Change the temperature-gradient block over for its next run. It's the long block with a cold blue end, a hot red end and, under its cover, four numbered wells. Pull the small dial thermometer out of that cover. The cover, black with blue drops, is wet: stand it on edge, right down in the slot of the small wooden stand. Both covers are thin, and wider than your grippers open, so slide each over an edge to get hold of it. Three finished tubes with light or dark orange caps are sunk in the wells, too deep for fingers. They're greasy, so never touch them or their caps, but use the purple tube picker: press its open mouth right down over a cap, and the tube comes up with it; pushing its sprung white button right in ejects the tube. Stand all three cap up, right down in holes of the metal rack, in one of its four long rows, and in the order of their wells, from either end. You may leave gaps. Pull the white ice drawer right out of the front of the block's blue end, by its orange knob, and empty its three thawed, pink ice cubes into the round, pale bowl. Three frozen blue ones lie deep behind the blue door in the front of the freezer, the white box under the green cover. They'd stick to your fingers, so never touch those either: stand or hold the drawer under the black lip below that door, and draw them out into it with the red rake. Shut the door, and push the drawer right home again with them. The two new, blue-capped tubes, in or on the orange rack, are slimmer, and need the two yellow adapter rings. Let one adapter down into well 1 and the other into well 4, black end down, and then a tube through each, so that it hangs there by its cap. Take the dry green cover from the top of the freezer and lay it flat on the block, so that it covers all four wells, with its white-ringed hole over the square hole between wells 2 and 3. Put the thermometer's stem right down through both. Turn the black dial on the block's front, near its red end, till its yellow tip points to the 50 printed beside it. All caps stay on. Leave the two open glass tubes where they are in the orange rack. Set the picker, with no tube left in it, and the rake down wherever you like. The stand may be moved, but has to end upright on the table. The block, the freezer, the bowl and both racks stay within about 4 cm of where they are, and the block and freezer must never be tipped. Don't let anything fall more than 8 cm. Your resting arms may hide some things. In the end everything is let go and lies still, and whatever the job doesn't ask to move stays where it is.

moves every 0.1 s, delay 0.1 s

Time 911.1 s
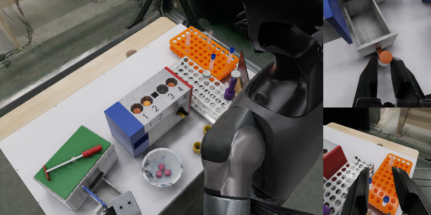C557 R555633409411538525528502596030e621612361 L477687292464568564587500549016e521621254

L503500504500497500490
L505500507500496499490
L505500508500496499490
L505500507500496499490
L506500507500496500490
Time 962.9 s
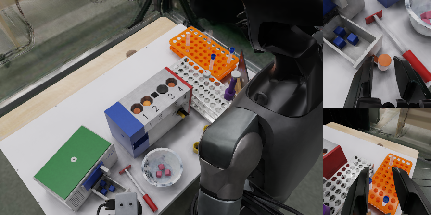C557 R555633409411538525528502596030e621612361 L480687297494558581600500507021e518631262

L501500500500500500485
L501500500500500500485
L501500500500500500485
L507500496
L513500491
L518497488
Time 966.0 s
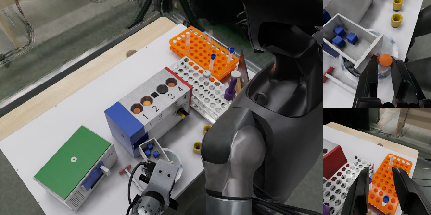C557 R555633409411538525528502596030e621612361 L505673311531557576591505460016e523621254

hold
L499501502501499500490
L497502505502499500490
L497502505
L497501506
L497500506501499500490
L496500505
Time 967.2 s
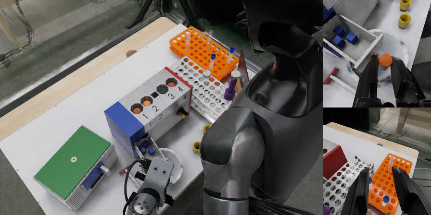C557 R555633409411538525528502596030e621612361 L502675314529556578592506462016e521624256

L496500499
L497500499
hold
hold
hold
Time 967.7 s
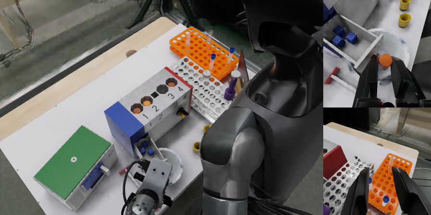C557 R555633409411538525528502596030e621612361 L501675313529555578592506461016e521624256

hold
hold
hold
L499499503499497499490
L498498506499496499490
L498498507499496499490
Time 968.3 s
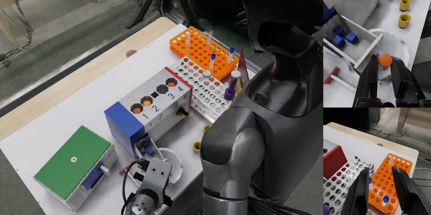C557 R555633409411538525528502596030e621612361 L501675314529555578592505462016e521624256

L498498507500496499490
L498498508500495499490
L498498507500495500490
L497498508500495500490
L497499509500495500490
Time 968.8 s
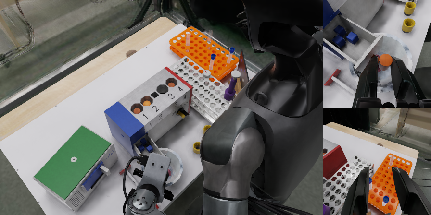C557 R555633409411538525528502596030e621612361 L501674316526556579594502467016e521624256

L497499509500495500490
L497498509500495500490
L497498509499495500490
L497498508500496500490
L496499509500496500490
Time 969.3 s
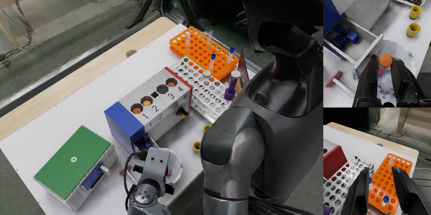C557 R555633409411538525528502596030e621612361 L500674319522557579596501472016e521625256

L496499509500496500490
L496499508500497501490
L497499508500497501490
L496499509500497501490
L497499509500497500490
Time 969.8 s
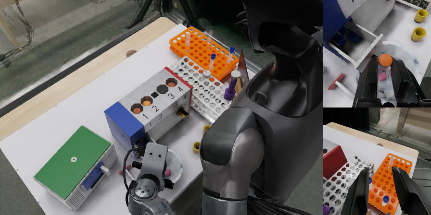C557 R555633409411538525528502596030e621612361 L499673322519557580597501476016e521626257

L496499508500498500514
L496499508
L497499507
L497498507501501500492
L496498507501501501491
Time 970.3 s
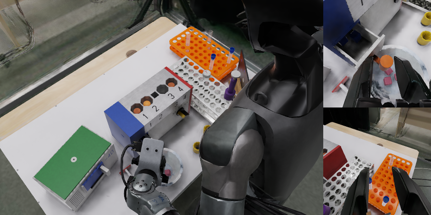C557 R555633409411538525528502596030e621612361 L496673325517558580598500479026e519627259

L497499506501501501494
L497500506
L497499507
L497499506
L496499506
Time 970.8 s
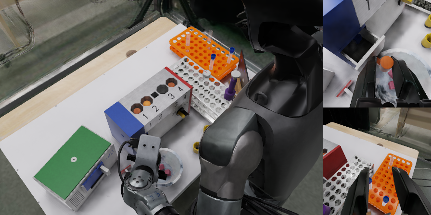C557 R555633409411538525528502596030e621612361 L494673327517557580598501479019e517628260

L496499507
L496500506
L496499506
L496499507
L496499506
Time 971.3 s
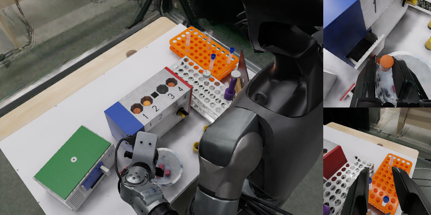C557 R555633409411538525528502596030e621612361 L493674329517558580598501479019e516629262

L496499507
L495499507
L495499507
L496499506
L495499506
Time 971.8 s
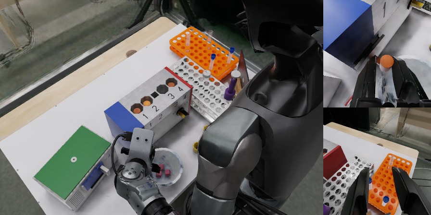C557 R555633409411538525528502596030e621612361 L490674331517557580598500479019e514631263

L496499506
L497499504
L498499503
L498499503
L498498503
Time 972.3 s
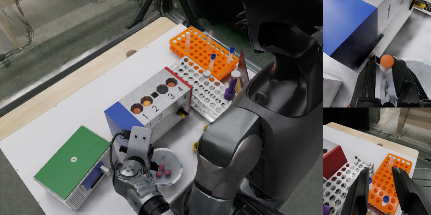C557 R555633409411538525528502596030e621612361 L490674332518558580598499478019e513631264

L498498502
L498498502
L498498502
L498498502
L498498502
L498498502
L498498502
L498498502
L498498502
L498498502
L499498502
L498498502
L498498502
L498498502
L499498502
L499498502
L499498502
L499498502
L499498502
L499498502
L500500500500500500500
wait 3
L501500499500500500508
L502500498500500500508
L501489491
L498477484
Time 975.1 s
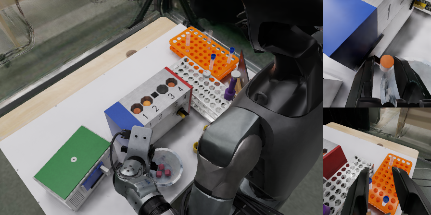C557 R555633409411538525528502596030e621612361 L489673332517558580598501479025e513631264

L506472486501502498500
L514474491502503496500
L526482504503506495500
L535489512504508494500
L540495517504508493500
